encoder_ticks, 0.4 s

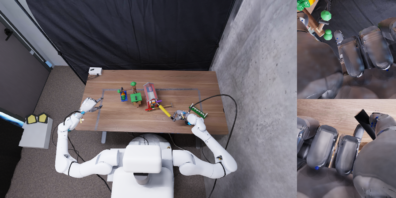R joints -92 -68 21 -139 8 -39 37, 366 -226 141, -30 47 -83, -83 30 47, 14, tips -53 -151 231, -51 -173 231, -28 -145 135, -6 -146 132, 13 -153 122. L joints 91 66 -32 -87 51 -49 40, 461 385 297, 64 -31 -71, 67 -24 70, 50, tips -75 137 219, -75 198 220, -37 152 123, -16 154 122, 3 162 113. Camera -103 -32 1455, 46 2 -89, 1 -100 -2
999,1277,2286,468,2135,1609,2467,14,-53,-151,231,-51,-173,231,-28,-145,135,-6,-146,132,13,-153,122,3082,2797,1679,1055,2629,1489,2507,50,-75,137,219,-75,198,220,-37,152,123,-16,154,122,3,162,113

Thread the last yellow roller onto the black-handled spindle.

908,1313,2373,463,2058,1607,2460,0,-53,-151,231,-51,-173,231,-28,-145,135,-6,-146,132,13,-153,122,3080,2797,1678,1056,2629,1487,2506,52,-75,137,219,-75,198,220,-37,152,123,-16,154,121,3,162,113
